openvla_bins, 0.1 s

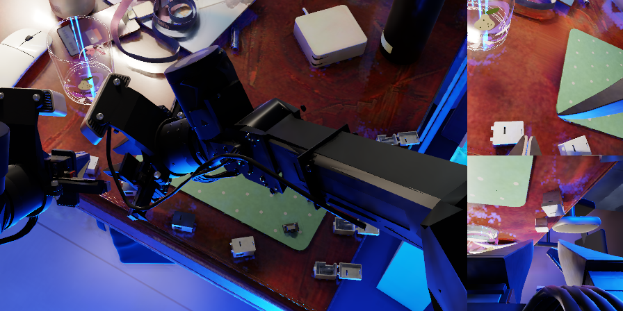R -135 6 760, -76 14 63, -27 82 -51, 26. L -176 5 751, 39 -30 87, 92 8 -39, 0. Camera 704, 3 -52 -85

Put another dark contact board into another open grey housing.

145 134 125 128 139 148 74 140 133 125 134 138 149 44
